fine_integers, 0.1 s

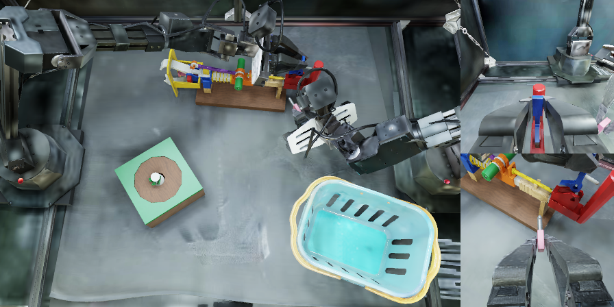R 102 -135 126, 71 36 -60, 48 -88 5, 6. L 201 -143 165, -9 -97 -22, -100 8 3, 10. Camera -248 -5 862, 32 2 -95, 2 -100 -2
10203,-13497,12609,-25707,-6918,-13001,580,20134,-14292,16499,13138,-14001,10158,1044

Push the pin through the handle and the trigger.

11835,-13454,12600,-26667,-4428,-13526,0,19940,-14290,16660,13097,-13978,10158,0
